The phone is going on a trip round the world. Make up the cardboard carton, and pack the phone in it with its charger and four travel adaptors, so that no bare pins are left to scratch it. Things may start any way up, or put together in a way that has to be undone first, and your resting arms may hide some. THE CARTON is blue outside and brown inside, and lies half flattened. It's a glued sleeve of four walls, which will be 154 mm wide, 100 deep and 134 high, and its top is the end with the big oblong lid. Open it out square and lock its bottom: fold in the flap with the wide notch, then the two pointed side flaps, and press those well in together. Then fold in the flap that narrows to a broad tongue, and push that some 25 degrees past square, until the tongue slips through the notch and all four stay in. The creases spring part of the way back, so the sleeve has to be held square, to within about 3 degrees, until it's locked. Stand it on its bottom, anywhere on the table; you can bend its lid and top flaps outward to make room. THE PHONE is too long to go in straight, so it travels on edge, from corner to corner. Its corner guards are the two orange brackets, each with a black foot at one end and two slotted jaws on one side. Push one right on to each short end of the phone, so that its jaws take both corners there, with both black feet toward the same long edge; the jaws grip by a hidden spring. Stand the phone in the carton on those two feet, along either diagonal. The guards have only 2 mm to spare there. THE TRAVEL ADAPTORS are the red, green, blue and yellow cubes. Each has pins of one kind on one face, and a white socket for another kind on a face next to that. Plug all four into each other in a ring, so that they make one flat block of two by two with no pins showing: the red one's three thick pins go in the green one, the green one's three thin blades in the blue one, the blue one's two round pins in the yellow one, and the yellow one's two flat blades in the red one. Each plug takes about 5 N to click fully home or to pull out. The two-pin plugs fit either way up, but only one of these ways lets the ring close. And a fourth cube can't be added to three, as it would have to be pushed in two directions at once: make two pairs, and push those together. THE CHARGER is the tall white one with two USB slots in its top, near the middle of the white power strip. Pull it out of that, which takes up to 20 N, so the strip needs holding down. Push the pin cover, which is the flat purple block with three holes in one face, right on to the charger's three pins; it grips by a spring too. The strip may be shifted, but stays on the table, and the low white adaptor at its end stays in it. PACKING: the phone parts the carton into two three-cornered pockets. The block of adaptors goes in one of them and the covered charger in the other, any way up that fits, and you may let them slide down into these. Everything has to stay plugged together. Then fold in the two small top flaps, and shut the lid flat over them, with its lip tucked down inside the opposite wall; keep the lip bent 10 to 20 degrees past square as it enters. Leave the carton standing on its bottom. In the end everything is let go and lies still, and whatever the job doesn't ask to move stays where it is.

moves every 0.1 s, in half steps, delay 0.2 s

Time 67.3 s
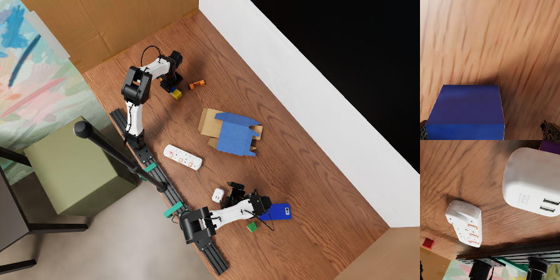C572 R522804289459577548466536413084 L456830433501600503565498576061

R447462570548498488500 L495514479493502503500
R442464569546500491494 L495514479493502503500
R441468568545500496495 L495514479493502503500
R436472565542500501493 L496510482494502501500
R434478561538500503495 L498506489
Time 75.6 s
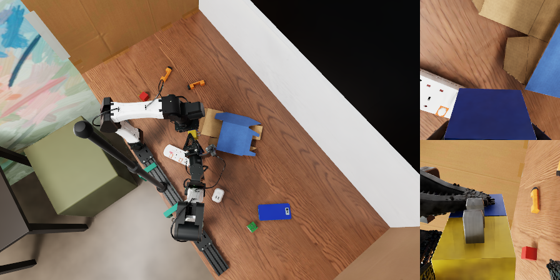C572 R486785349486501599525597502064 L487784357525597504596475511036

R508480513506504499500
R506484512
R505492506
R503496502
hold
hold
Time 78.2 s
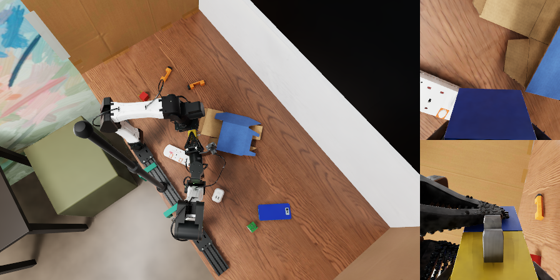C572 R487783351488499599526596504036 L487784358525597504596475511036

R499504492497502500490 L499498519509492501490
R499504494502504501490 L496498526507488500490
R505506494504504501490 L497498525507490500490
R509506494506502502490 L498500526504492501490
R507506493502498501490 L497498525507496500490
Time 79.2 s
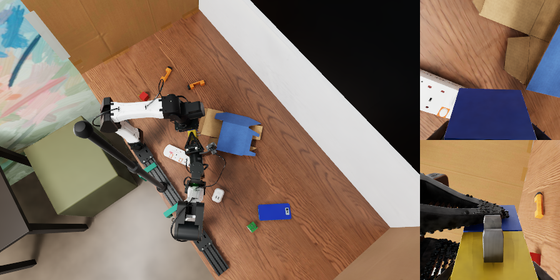C572 R487783351487500599526596504036 L487784357525597503596475510036

R505506494 L498498526512496501490
R505506494 L497498525512494501490
R505506494 L498498523510494503490
R504504495 L499498514504496501490
R501502496
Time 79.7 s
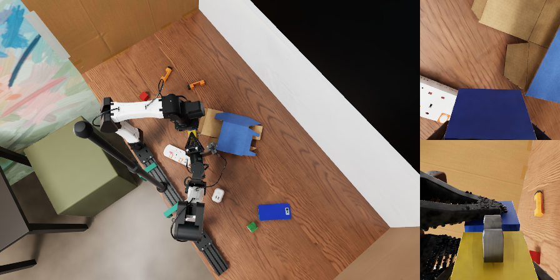C572 R487783350486500599526596503036 L486784360524597508596475510036

R497498498 L503500490493502500490
R497498498 L502500487493502500490
R497496500 L504500488493502500490
L504500488494502498490
L504498491
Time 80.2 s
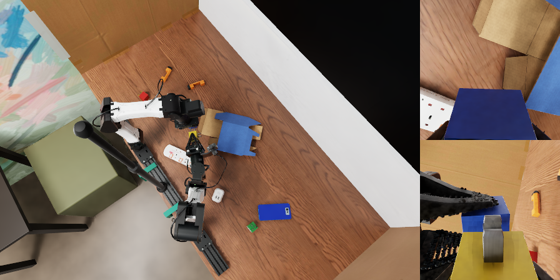C572 R488784350487501599526596503036 L486784362524596511596475511036

L502498494
L501498496
hold
hold
hold
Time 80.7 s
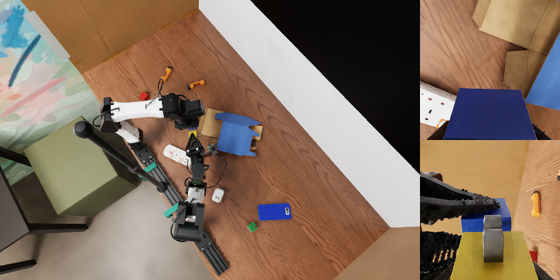C572 R488784350487501599526596503036 L486784361524597508596475511036

R499496494 L501498498497500500490
R498496489 L502498497494502498490
R497496483 L502498497491502499490
R496504485499500502490 L501500498491502499490
R498508489 L500500500494500498490
R498510489497502500490
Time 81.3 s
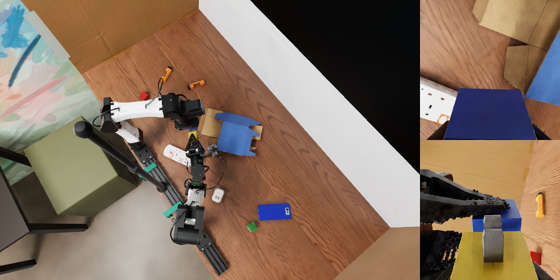C572 R488782348487499599526596505036 L486784360525597505596475511036

R499506492501502481490
R498504496503502462490 L499500504
R497506498507502426490 L499500504
R496506499511502397490
R496508499513502376490
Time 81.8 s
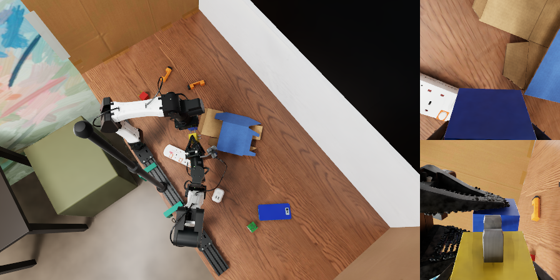C572 R488782346488499599536593506036 L486784360525597503596475512036

R496508499513502366490
R497508500515502360490
R498506499515502357490
R497506500515502357490
R496504499515502357490
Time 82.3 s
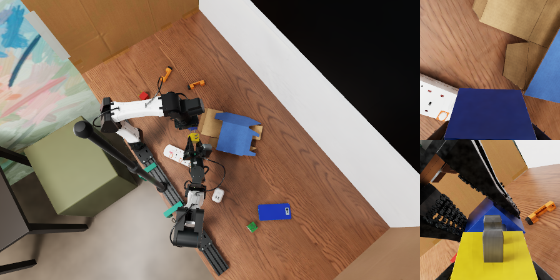C572 R488782346488498599589544511036 L486784360525597503596475512036

R497506500515502357490
R497504500515502357490
R497506500515502357490
R499504502515502357490
R499504502515502357490
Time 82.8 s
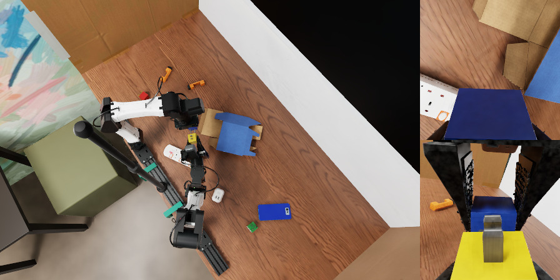C572 R488782346488499599591460511036 L486784360525597503596475512036

R499504502515502357490
R498502503516502359490
R498502503516502359490
R496502502514502379490
R496502502510502398490
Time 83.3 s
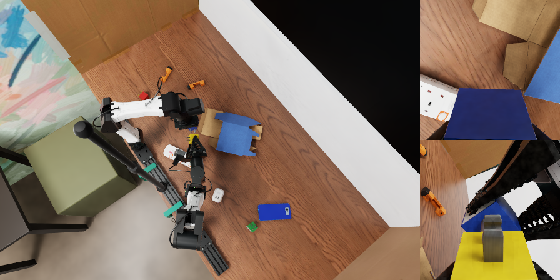C572 R488783346488499599536407504036 L486784360525597503596475512036

R496502502505500435490
R496502502504500461490
R495502504501500481490
R493504503500498490490
R493504503
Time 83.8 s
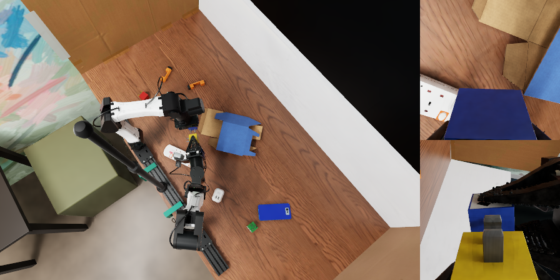C572 R488783346488499599478402497036 L486784360525597503596475512036

R493504503
R495502504
R496502502
R498502503
R498502503
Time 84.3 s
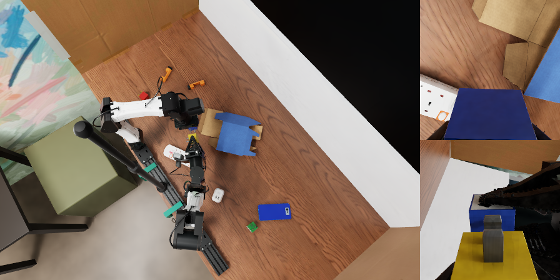C572 R488783346488499599475403496036 L486784360525597503596475512036

R498502503
hold
hold
hold
hold
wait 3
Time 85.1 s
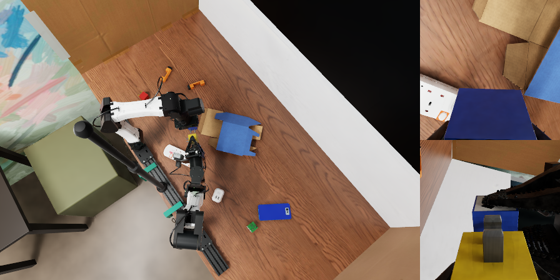C572 R488783346488500599475403497036 L486784360525597503596475512036

hold
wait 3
R500500507
R499500512
R499500512501502498490
R499498509
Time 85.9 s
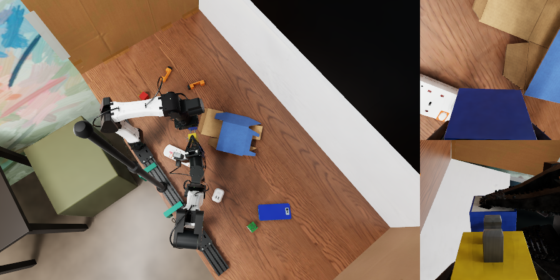C572 R487783347488500599475403497036 L486784360525597503596475512036

R500496507
R504492505
R506490502
R507490500
R507490500
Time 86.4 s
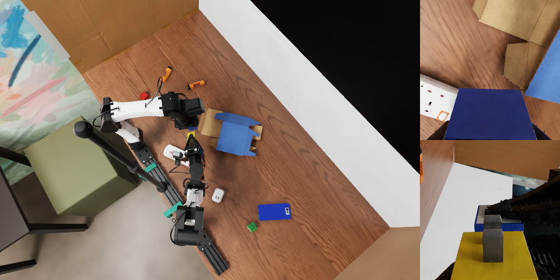C572 R486784349486501599475403498036 L486784360525597503596475512036

R506492502
R503494502
R503498502
R502500504
R499502504
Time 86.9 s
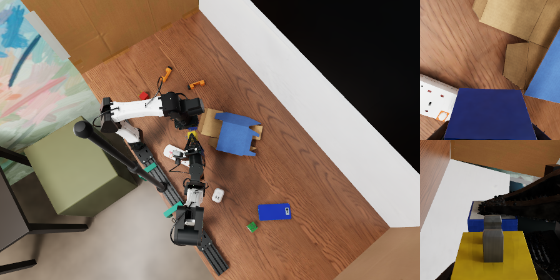C572 R487783349488500599475403497036 L486784360525597503596475512036

R499502504
R499500504
R498500506
R498500506
R498502506
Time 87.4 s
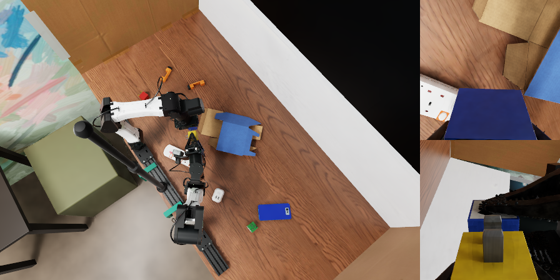C572 R487783350488500599474403497036 L486784360525597503596475512036

R496500505
R496502502
hold
hold
hold
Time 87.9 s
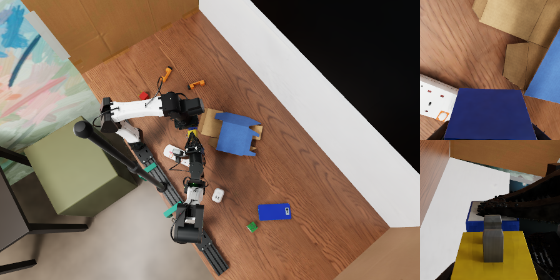C572 R487783351488500599474403497036 L486784360525597503596475512036

R498500506 L500500493497502500490
R496498512 L502500487494504501490
R495498516 L503500482494506501490
R495498516 L504500478493506500490
R495498514 L504500478493506500490
R496496509 L502500477490506500490
R496496505 L504500478490506500490
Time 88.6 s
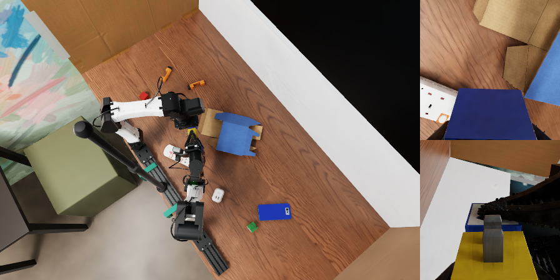C572 R487783353489500599474403497036 L486784360525597505596475512036

R499498502 L502500484493504500490
R500500500 L502500494497502500490
R503500500 L501500498499500502490
hold
L501500496
L502500494
L502500494
L502500494
L502500494
L502500494
L502500494
L502500497
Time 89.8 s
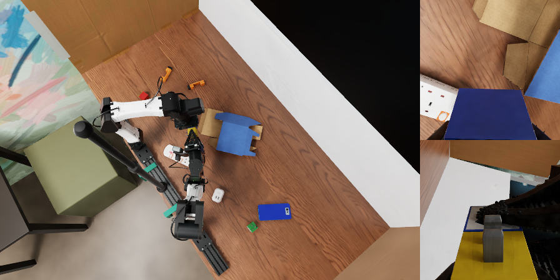C572 R487783353488500599474403497036 L486784360525597503596475511036

hold
hold
L504498498
hold
hold
